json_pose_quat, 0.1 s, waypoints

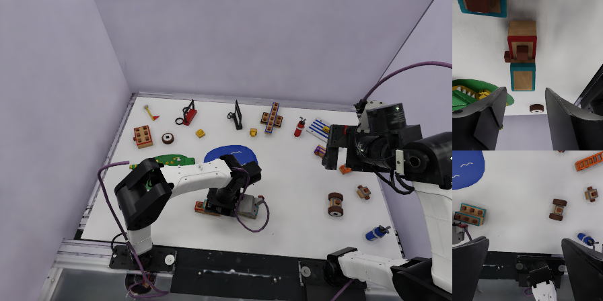R 213 -242 364, 62 1 -78, 2 -100 0, 90. L 184 106 79, 0 15 -99, -99 11 2, 51. Camera -135 50 882, 56 2 -83, 7 -100 3
{"right": {"position": [0.213, -0.242, 0.364], "rotation": [0.004, -0.944, -0.009, -0.330], "gripper": 0.090}, "left": {"position": [0.184, 0.106, 0.079], "rotation": [0.052, -0.665, 0.743, 0.057], "gripper": 0.051}}

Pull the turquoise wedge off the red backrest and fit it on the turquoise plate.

{"right": {"position": [0.212, -0.243, 0.364], "rotation": [0.003, -0.944, -0.006, -0.330]}, "left": {"position": [0.186, 0.109, 0.063], "rotation": [0.050, -0.668, 0.742, 0.040]}}
